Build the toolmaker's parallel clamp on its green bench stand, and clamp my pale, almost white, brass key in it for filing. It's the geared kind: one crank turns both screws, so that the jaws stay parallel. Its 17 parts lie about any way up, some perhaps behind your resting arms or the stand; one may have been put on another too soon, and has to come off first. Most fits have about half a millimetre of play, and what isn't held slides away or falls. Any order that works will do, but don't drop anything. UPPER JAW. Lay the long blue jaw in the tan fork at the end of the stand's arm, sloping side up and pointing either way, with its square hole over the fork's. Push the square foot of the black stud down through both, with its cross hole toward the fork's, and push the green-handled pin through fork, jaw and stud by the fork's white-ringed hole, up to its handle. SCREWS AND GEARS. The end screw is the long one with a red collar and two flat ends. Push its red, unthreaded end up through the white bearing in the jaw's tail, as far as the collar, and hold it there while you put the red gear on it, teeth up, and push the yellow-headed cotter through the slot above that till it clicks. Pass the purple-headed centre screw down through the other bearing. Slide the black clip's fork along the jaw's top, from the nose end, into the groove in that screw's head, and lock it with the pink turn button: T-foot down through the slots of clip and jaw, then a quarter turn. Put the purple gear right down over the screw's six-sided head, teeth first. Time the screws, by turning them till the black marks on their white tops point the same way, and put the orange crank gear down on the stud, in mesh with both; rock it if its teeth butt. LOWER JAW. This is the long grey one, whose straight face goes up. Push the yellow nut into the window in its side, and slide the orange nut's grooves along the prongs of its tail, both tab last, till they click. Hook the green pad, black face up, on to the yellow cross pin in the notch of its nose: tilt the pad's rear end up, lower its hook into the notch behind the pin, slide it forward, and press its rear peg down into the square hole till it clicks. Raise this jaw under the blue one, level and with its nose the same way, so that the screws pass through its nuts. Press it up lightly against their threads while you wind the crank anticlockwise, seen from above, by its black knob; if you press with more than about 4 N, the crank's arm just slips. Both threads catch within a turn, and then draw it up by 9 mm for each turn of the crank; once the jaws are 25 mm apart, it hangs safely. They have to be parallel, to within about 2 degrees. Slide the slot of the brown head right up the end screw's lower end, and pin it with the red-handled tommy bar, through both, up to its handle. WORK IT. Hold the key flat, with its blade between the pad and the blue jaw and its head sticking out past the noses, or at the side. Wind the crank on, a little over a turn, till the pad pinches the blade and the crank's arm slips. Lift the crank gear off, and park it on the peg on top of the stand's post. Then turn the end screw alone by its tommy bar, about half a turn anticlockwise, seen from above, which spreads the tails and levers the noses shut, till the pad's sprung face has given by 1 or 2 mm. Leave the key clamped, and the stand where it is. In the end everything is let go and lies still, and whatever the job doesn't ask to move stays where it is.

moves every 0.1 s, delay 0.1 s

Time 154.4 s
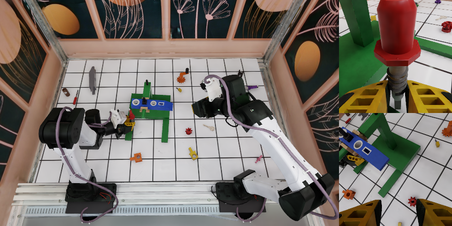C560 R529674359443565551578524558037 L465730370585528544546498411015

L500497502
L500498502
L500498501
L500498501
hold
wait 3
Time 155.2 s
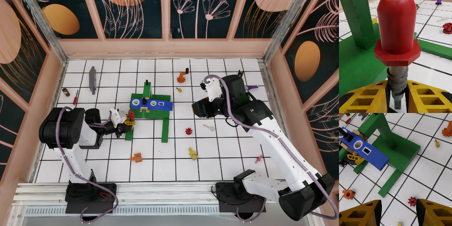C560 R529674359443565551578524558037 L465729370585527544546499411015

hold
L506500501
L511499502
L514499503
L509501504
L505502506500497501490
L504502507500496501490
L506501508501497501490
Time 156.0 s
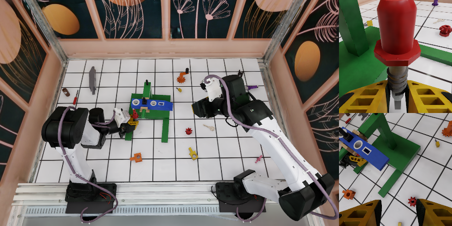C560 R529674359443565551578524558037 L470728370586527543544499410015

L507501508
L507501508
L504500507
L501501505
L499501505
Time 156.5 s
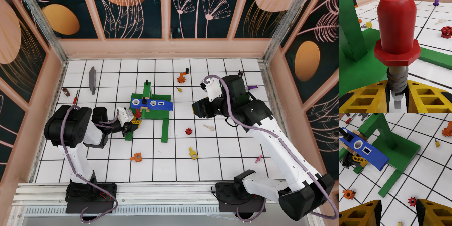C560 R529674359443565551578524558037 L473729372586527543544500410015

L499501504
L499501503
L499501503
L500501502
hold
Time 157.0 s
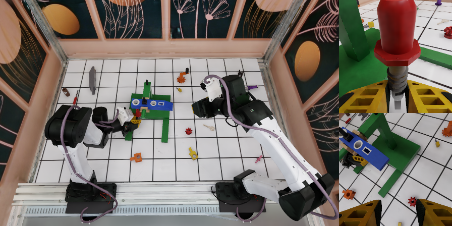C560 R529674359443565551578524558037 L472729373585527544546500411015

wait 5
L500500500
L500499500499500500490
L500496500
L500493500
L500490500
L500490500
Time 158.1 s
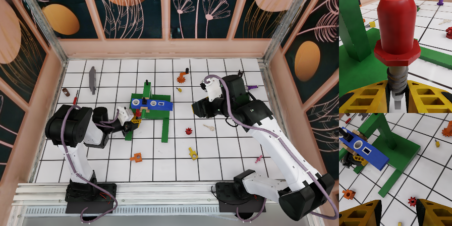C560 R529674359443565551578524558037 L472729373585527545547500412015

L500488500
L500488500
L500487500
L500489500
L500489500
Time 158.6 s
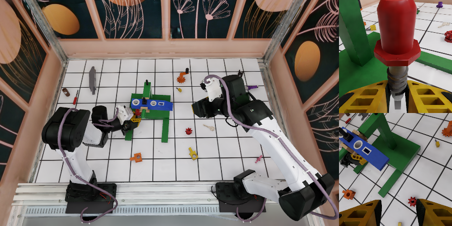C560 R529674359443565551578524558037 L472725373585527545547501412015

L500489500
L500487500
L500488501
L500489500
L499490499
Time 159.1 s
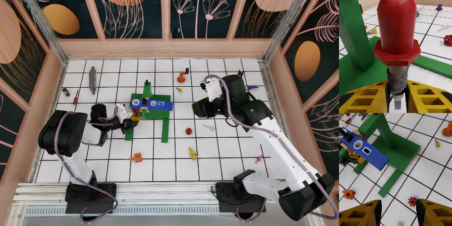C560 R529674359443565551578524558037 L472723373585527545547501412015

L500487499
L500488500
L500488500
L500489500
L499487500
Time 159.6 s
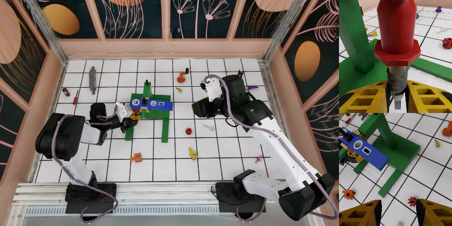C560 R529674359443565551578524558037 L472720373585527545547500412015

L500485500
L500485500
L499486499
L499487499
L499486499
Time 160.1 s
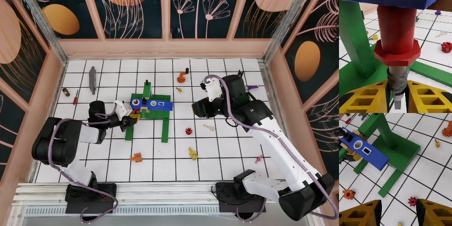C560 R529674359443565551578524558037 L472717373585527545547501412015

L500486499
L499485499
L499484500
L499485500
L499488500
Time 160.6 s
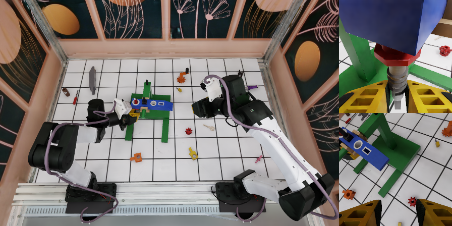C560 R529674359443565551578524558037 L473713373585527545547500412015

L499490500
L499491500
L499491500
L499491500
L499491501
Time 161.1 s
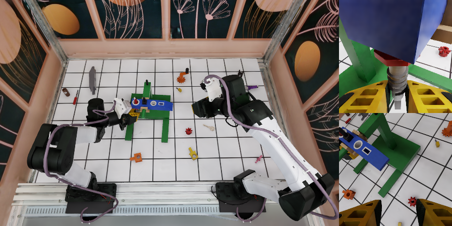C560 R529674359443565551578524558037 L473713373585528545547499412015

L499493501
L499497500
hold
hold
L500495502502500499490
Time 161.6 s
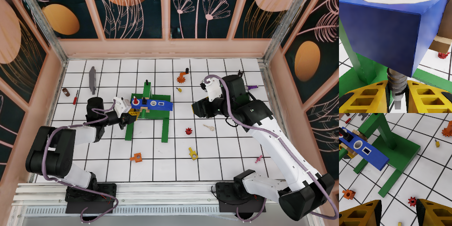C560 R529674359443565551578524558037 L473711373585528545547499411015

L501491503504501499490
L502487504506501498490
L503483504508502498490
L503483504508502498490
L503483504508502498490
L503483504508502498490
L503483505508502498490
L503484504508502498490
L502484504508502498490
L502484504508502498490
L502484504508502498490
R499513504501492499513 L500493503504500499490
R499526507502485498513 L498501502500499500490
R498536507503478497507 L498501502
R494539505504473497500 L498501502
